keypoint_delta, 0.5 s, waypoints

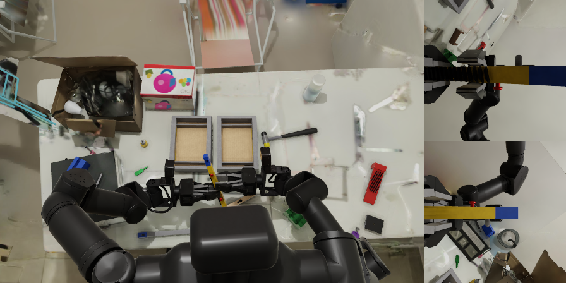R 6 1088 240, -100 0 -2, -2 59 81, 32. L -4 1124 216, 100 -2 2, 1 -60 -80, 18. Camera 1308, -1 94 33, 100 1 0

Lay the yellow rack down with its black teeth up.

R532502500501499497501504504 L500500500500511514500489485
